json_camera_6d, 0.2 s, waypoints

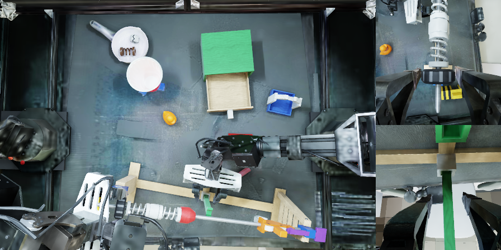R 53 214 761, -10 71 70, 98 18 -3, 39. L -133 167 531, 34 12 93, -16 98 -7, 45. Camera 846, -2 -7 -100
{"right": {"position": [0.053, 0.214, 0.761], "rotation": [0.147, -0.683, 0.716, 0.984, 0.176, -0.034], "gripper": 0.039}, "left": {"position": [-0.133, 0.167, 0.531], "rotation": [0.928, 0.126, -0.351, -0.161, 0.985, -0.070], "gripper": 0.045}}

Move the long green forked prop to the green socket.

{"right": {"position": [0.053, 0.214, 0.760], "rotation": [0.146, -0.683, 0.716, 0.984, 0.175, -0.034], "gripper": 0.000}, "left": {"position": [-0.133, 0.167, 0.531], "rotation": [0.928, 0.126, -0.351, -0.161, 0.985, -0.070], "gripper": 0.000}}
